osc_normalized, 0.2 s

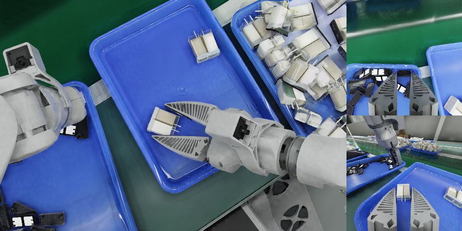R 536 -1 26, 66 48 -58, 59 -81 0, 53. L 669 143 24, 27 -5 -96, -20 -98 0, 44. Camera 416 63 767, 17 -11 -98, -54 -84 0

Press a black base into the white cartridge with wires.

[-0.001, 0.004, 0.002, 0.000, 0.000, 0.000, 0.28, 0.000, 0.000, 0.000, 0.000, 0.000, 0.000, 0.25]
